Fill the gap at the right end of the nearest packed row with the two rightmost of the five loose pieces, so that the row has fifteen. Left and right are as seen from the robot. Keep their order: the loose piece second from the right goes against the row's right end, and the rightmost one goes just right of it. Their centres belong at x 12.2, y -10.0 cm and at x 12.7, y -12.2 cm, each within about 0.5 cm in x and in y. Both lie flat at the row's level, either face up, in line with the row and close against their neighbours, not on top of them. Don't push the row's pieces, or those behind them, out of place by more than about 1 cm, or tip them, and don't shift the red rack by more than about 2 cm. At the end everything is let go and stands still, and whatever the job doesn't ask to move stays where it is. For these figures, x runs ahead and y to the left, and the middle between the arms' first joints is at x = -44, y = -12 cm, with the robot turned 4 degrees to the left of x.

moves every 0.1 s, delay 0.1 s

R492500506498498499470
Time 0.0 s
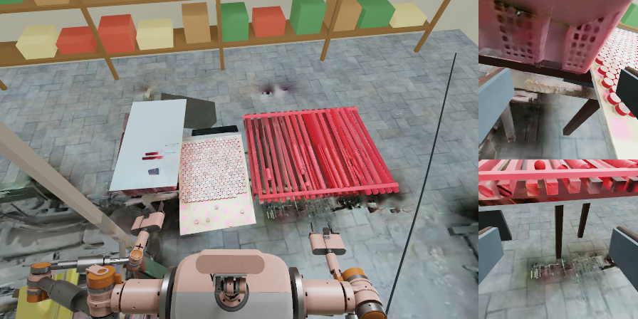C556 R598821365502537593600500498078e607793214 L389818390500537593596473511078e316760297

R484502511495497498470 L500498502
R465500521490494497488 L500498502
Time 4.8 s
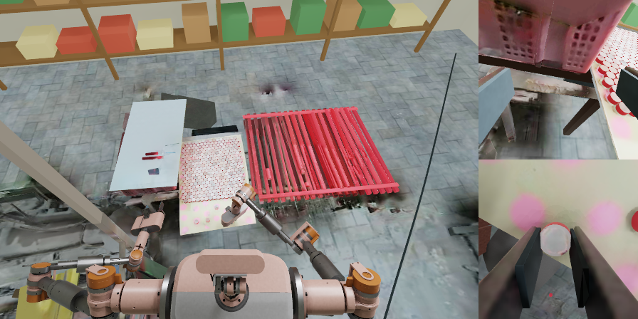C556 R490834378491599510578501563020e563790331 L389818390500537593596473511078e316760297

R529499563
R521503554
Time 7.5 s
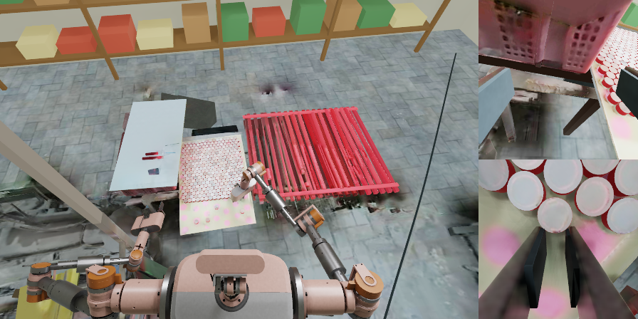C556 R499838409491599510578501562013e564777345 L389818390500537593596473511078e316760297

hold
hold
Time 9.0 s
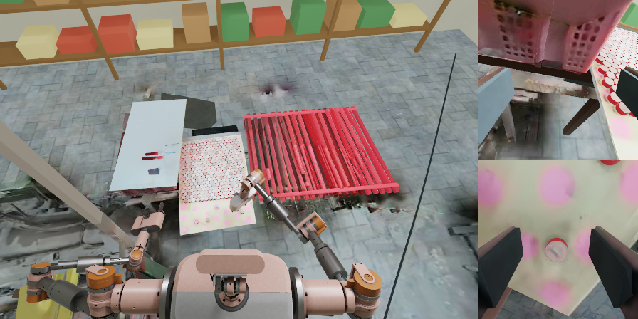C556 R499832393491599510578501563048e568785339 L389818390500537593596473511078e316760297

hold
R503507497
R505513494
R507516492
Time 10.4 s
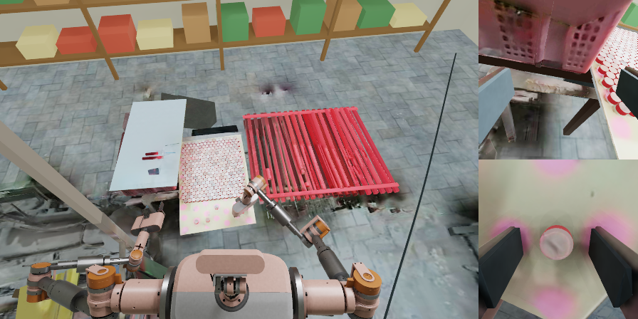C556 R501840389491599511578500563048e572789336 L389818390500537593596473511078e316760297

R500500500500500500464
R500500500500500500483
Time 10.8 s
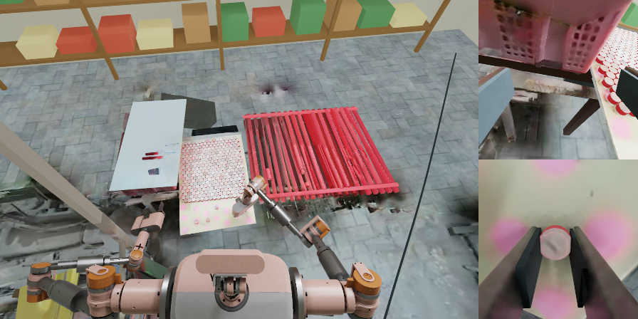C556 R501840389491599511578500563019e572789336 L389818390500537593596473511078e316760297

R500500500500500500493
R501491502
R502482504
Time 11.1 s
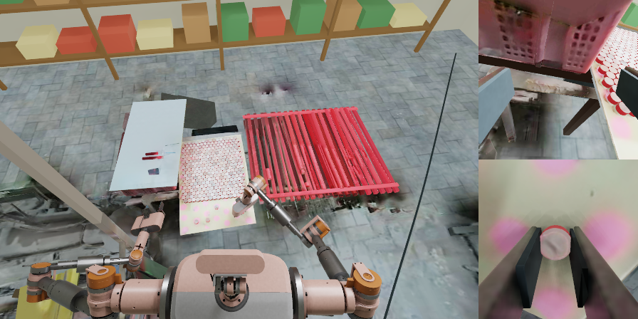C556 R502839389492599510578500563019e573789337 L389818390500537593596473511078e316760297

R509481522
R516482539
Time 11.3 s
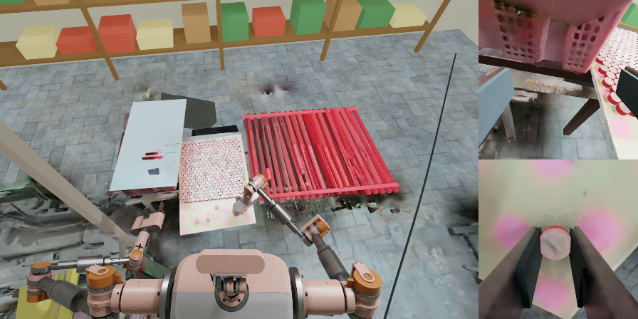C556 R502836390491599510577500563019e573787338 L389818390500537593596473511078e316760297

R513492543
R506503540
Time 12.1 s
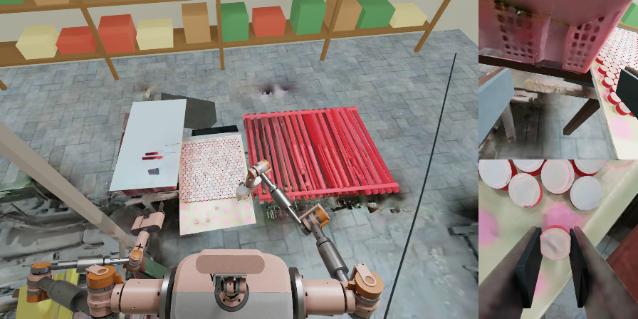C556 R506835410492599510578500562019e570778346 L389818390500537593596473511078e316760297

R498505501
R496510503
R497510502
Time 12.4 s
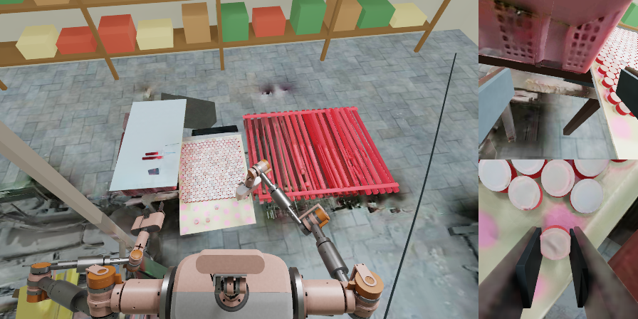C556 R505836410491599510578500562019e570778346 L389818390500537593596473511078e316760297

R498507501
R499503500501500500514
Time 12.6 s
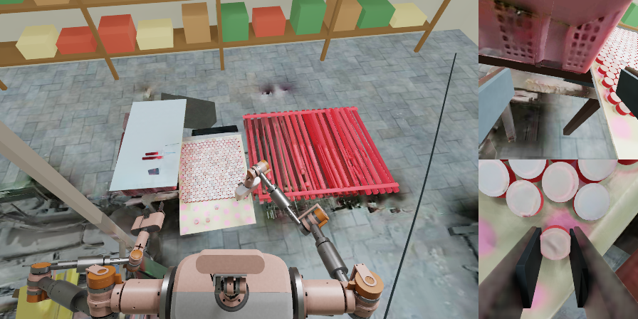C556 R505838411491599510578501562019e569778346 L389818390500537593596473511078e316760297

R500501500501500500512
hold
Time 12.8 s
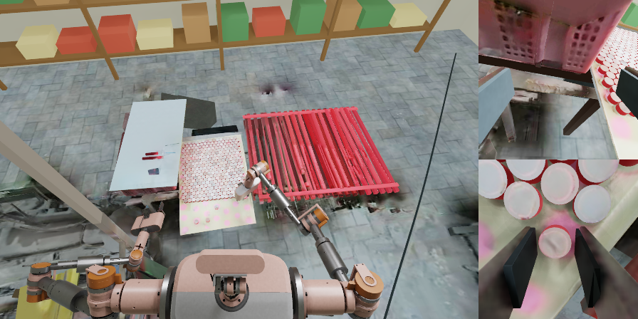C556 R504838411491599511578500563030e569778346 L389818390500537593596473511078e316760297

hold
hold
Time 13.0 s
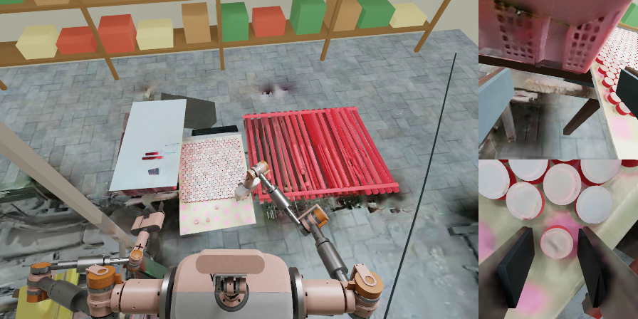C556 R504839411491599511578500563031e569778345 L389818390500537593596473511078e316760297

hold
R504499494
R509499488
R511499487500500500492
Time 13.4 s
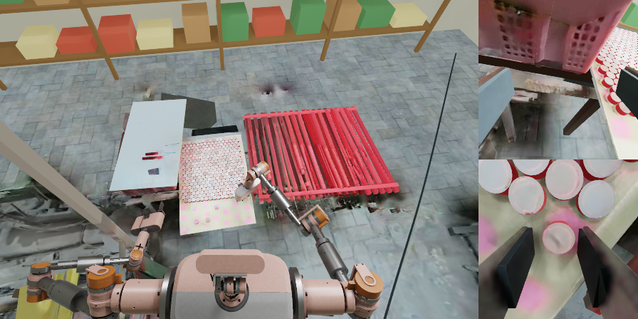C556 R506838408491599511578500563031e571780344 L389818390500537593596473511078e316760297

R511500488500500500492
R505500495500500500483
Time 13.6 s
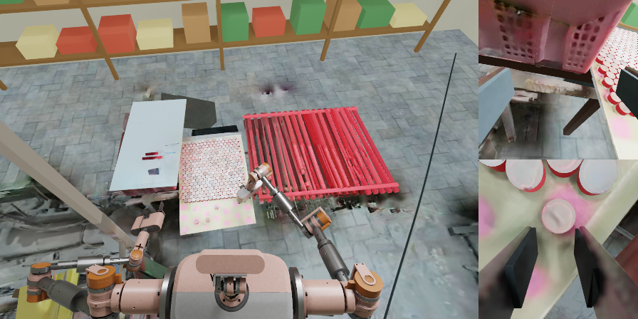C556 R508838406491599512578500563025e573782343 L389818390500537593596473511078e316760297

R500500501500500500485
R498499502500500500495
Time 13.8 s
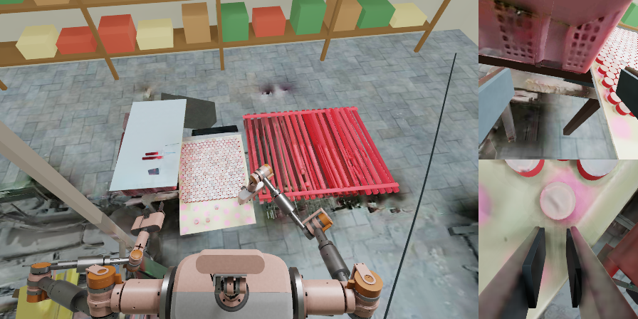C556 R509838405491599511578500563013e574783343 L389818390500537593596473511078e316760297

R499500502
R497500504
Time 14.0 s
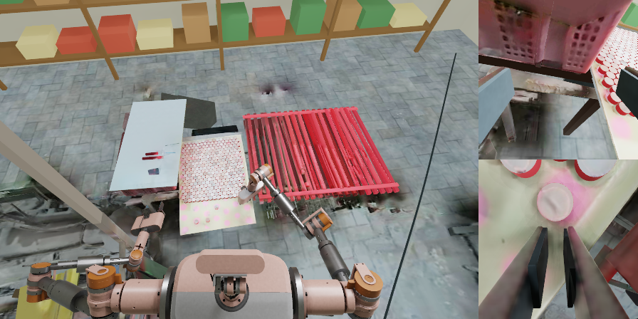C556 R509839406491599511578500562011e574782343 L389818390500537593596473511078e316760297

R496499505
R495499505
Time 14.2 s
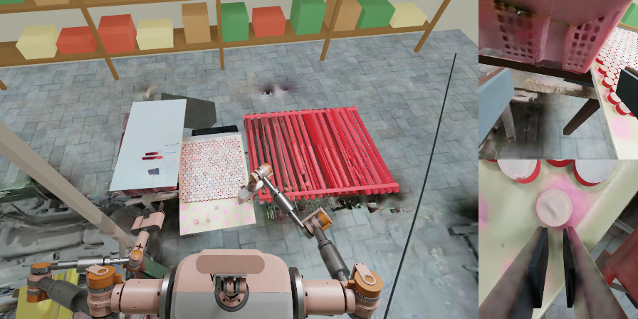C556 R508839407491599511578500562010e573782344 L389818390500537593596473511078e316760297

R495500505
R497500504
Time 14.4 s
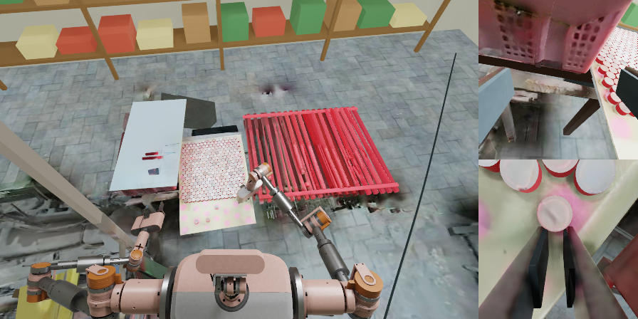C556 R507839408491599511578500562010e572781344 L389818390500537593596473511078e316760297

hold
hold
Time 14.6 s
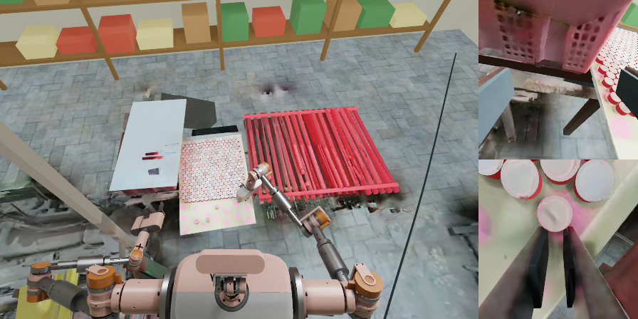C556 R507839408491599511578500562010e571780344 L389818390500537593596473511078e316760297

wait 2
R498499502
R496499504
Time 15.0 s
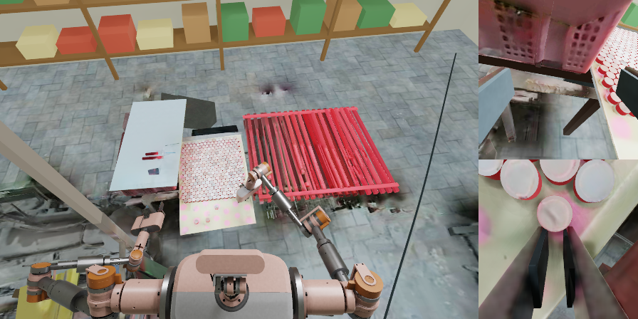C556 R506839409491599511578500562010e571780345 L389818390500537593596473511078e316760297

R496499504
R497500503
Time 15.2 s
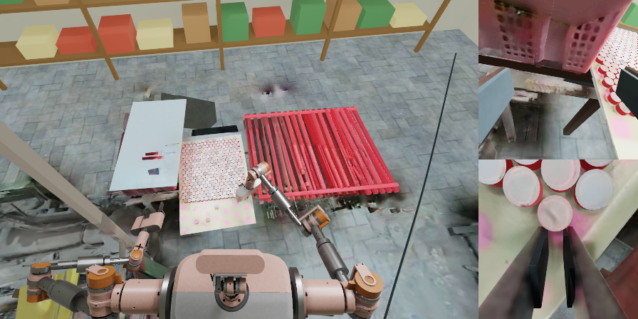C556 R506838409491599511578500562010e570779345 L389818390500537593596473511078e316760297

R499500502
hold
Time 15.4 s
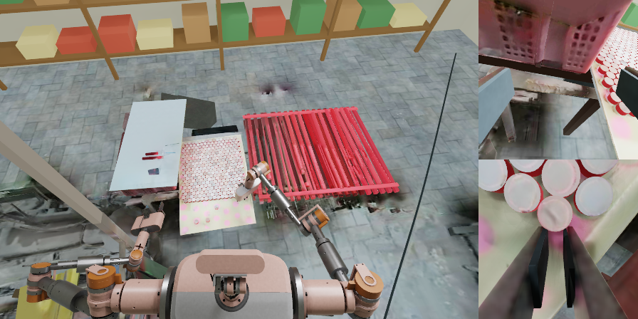C556 R505838410491599511578500562010e570779345 L389818390500537593596473511078e316760297

hold
hold
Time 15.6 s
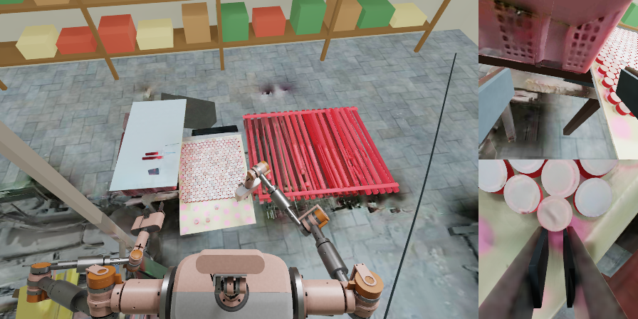C556 R505838410491599511578500562010e570779345 L389818390500537593596473511078e316760297

R502491495
R505483491
R503473489500500501528
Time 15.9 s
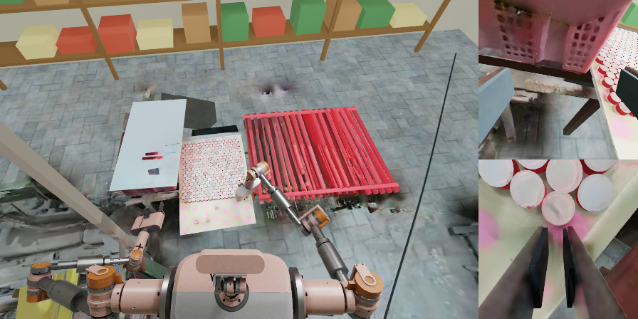C556 R505836409492599511578500563010e570779345 L389818390500537593596473511078e316760297

R502465488499500501528
R499472491500500500510
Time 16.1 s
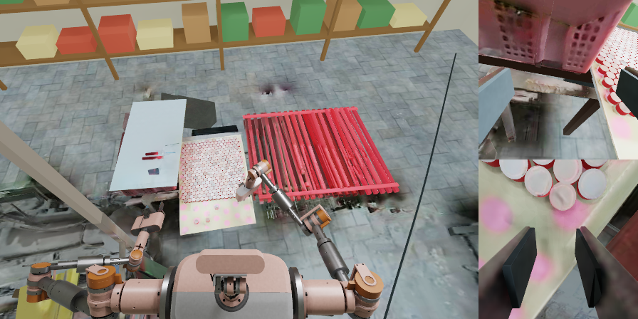C556 R506828405491599510578501563038e572778346 L389818390500537593596473511078e316760297

R498481496
R499491498
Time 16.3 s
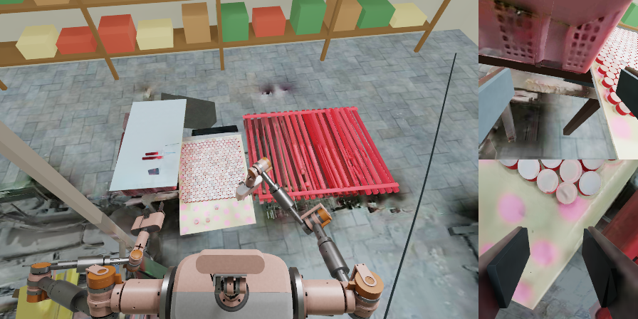C556 R506824404491599511578500563038e572777347 L389818390500537593596473511078e316760297

R500498499
hold
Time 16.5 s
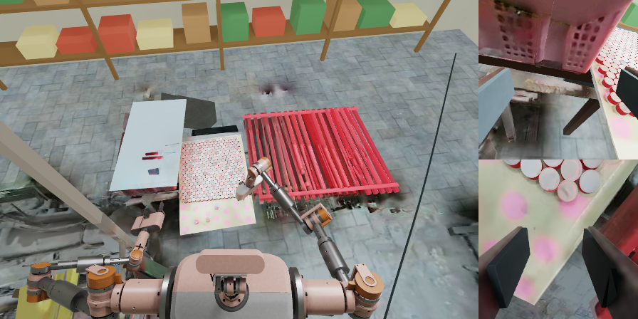C556 R506824404491599511578500563038e572777347 L389818390500537593596473511078e316760297

hold
hold
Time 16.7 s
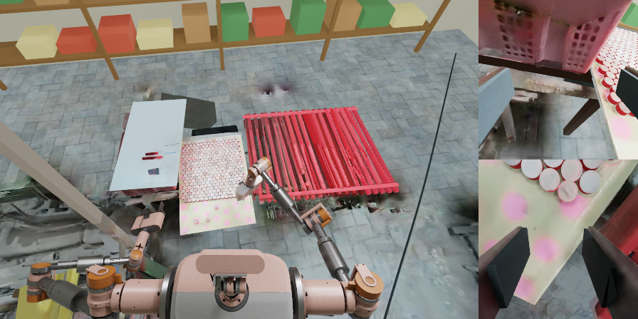C556 R506824404491599511578500563038e572777347 L389818390500537593596473511078e316760297

hold
hold
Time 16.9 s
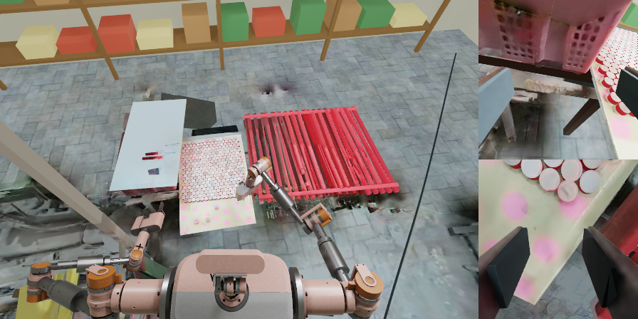C556 R506824404491599511578500563038e572777347 L389818390500537593596473511078e316760297

hold
hold
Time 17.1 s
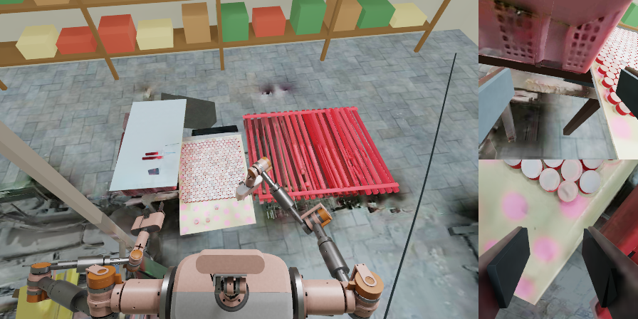C556 R506824404491599511578500563038e572777347 L389818390500537593596473511078e316760297

hold
hold
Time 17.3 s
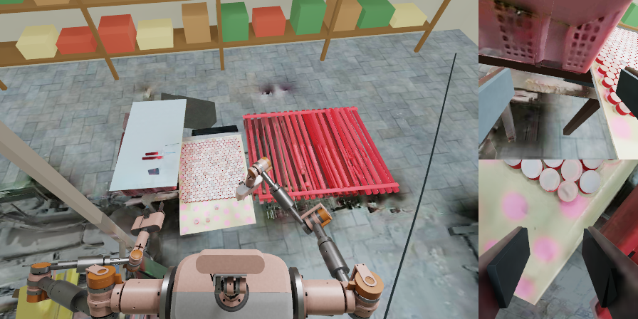C556 R506824404491599511578500563038e572777347 L389818390500537593596473511078e316760297

hold
hold
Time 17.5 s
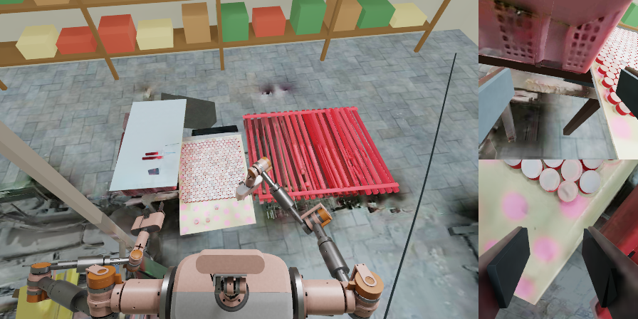C556 R506824404491599511578500563038e572777347 L389818390500537593596473511078e316760297

hold
hold
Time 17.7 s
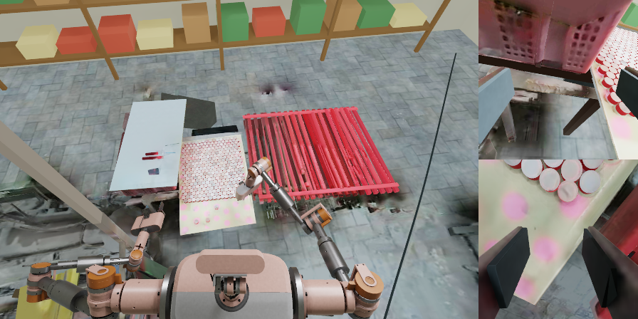C556 R506823404491599511578500563038e572777347 L389818390500537593596473511078e316760297

done
